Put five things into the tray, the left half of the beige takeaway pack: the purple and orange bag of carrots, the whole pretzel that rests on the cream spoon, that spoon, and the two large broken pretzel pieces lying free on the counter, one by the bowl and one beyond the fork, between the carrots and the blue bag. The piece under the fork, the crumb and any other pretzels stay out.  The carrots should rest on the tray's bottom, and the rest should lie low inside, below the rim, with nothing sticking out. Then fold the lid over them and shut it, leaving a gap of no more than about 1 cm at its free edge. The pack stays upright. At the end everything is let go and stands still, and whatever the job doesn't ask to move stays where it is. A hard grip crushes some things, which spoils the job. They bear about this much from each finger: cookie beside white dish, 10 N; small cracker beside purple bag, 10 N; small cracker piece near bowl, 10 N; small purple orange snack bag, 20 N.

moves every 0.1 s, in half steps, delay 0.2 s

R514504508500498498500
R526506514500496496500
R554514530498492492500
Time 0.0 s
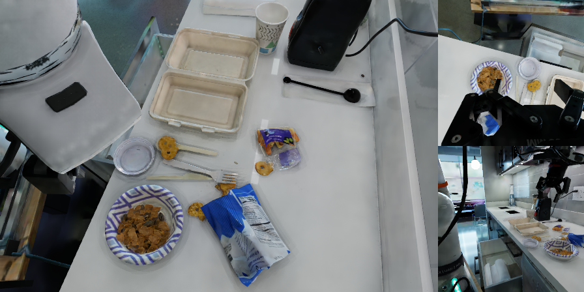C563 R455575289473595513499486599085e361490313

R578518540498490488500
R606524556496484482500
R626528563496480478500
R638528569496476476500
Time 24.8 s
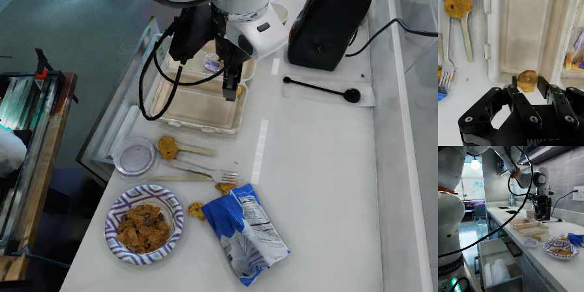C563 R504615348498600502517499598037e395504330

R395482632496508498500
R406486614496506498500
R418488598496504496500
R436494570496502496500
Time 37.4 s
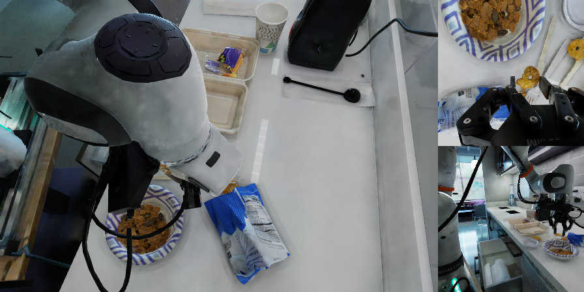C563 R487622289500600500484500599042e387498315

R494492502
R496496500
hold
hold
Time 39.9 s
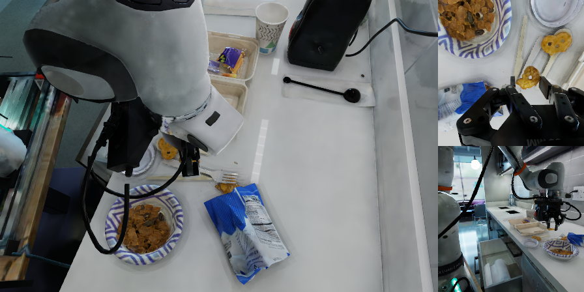C563 R488616306500600500489500599042e382496318

R475486662500522502500
R475492658500524502500
R477494656500526502500
R481494654498526502500
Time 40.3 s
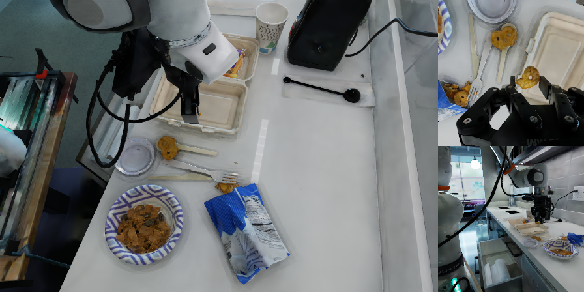C563 R487613333500600500499500600042e380495323

R485494654498526502500
R491494654498524502500
R497498656498524502500
R501500656498522502500
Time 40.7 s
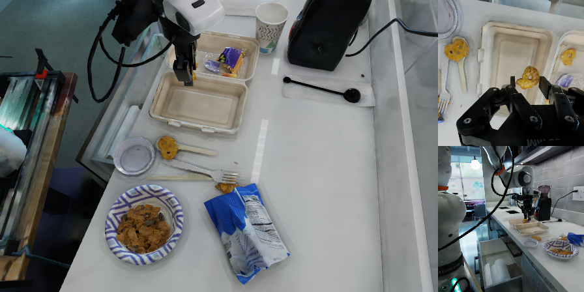C563 R483612358501600501512499599042e380495328

R505504640498518502500
R507506624496512504500
R508512592496508504500
R510514570496506504500
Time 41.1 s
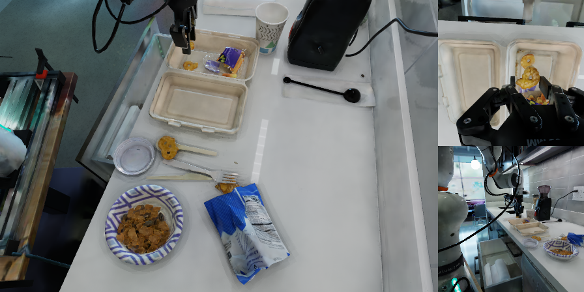C563 R482612382501600501520499598042e383497334

R510516544
R508516526
R506510512
R504504506
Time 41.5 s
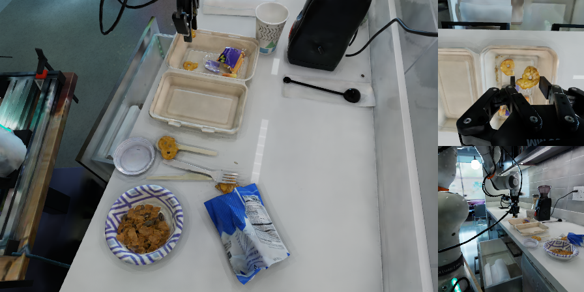C563 R482615391500600500522500598042e386500338

R504498504
R504496502
R502496502
hold
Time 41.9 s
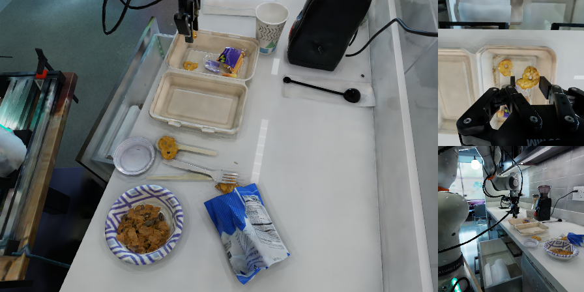C563 R483616391500600500523500597042e387501339

hold
hold
hold
hold
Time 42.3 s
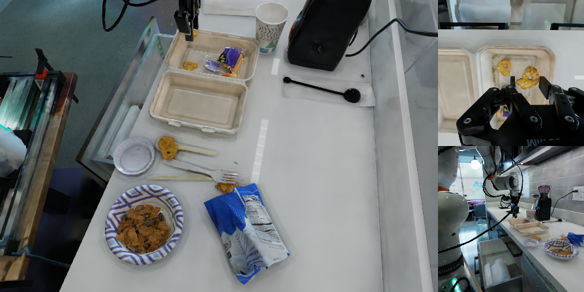C563 R483615392499600499523501597042e387501339

R504518496
R508534496
R508562498502498498500
R508584502
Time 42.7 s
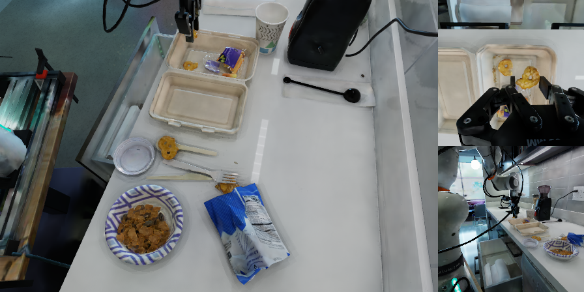C563 R483617391498600499523502597042e389502339

R508584504
R504574502
R502550502
R500532502504498496500
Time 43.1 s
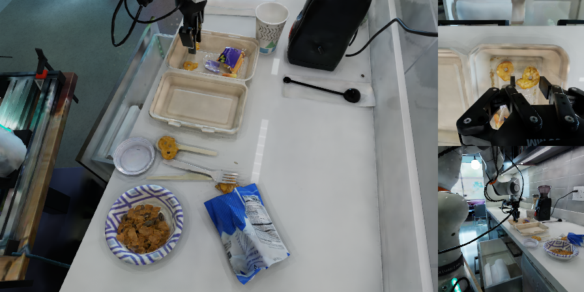C563 R484628391498600498523502597042e393505341

R500516500504498496500
R500510500504498496500
R500506500504498494507
R500504502504498494507
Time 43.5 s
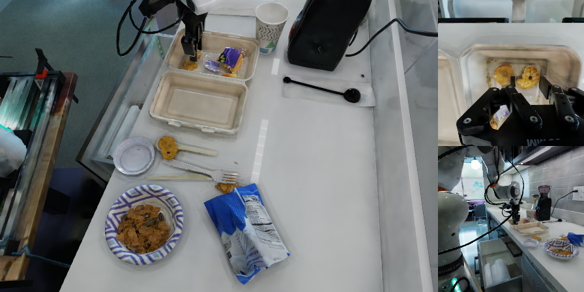C563 R484632391497600498524502597042e395507343

R498504502504498496500
R498504500504498496500
R498504500504498496500
R498502498
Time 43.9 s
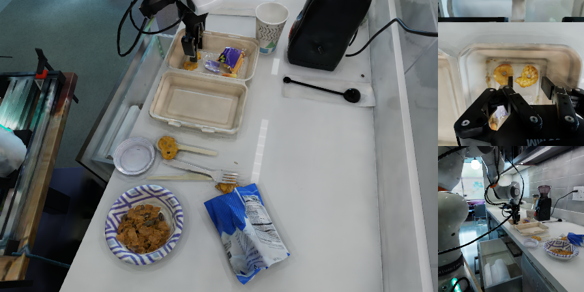C563 R484632391498600498523502597049e395507343

R496500498
R496496498
R496494498
R496494498
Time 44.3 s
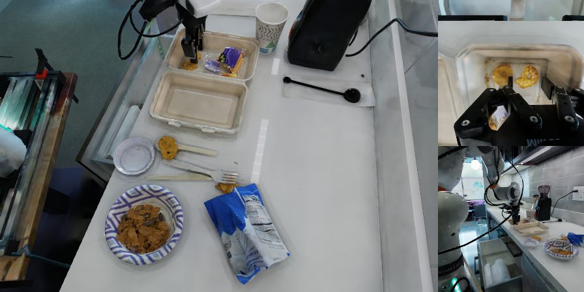C563 R484634391500600499523501597049e395507342

R496494500
R498496500
hold
hold
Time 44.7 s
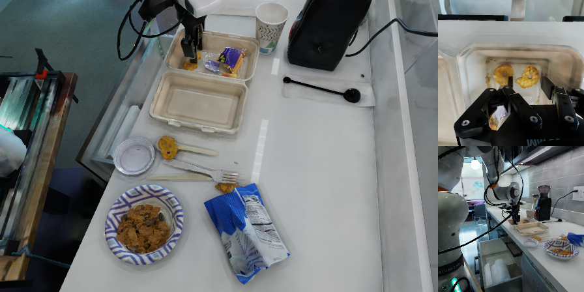C563 R484633391500600500522500597049e394506342

hold
hold
R500482500
R500466500
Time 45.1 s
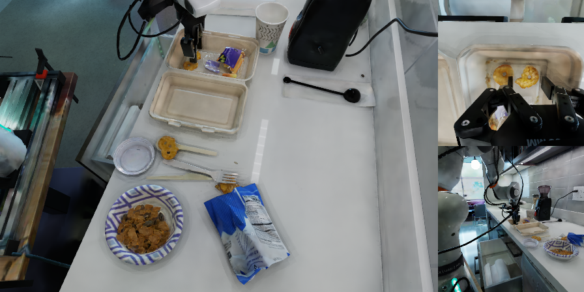C563 R484633391500600500523500597049e393505342

R500432498
R498404494
R496388458498500502478
R496384422498500502478
R495418378498498504482
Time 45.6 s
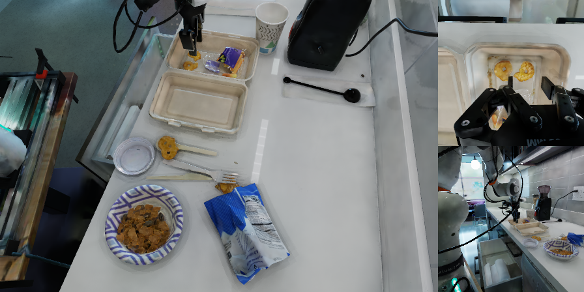C563 R484622390501600501523499597045e390502339

R489456350498498504492
R483488336
R479504334498496504500
R481506340
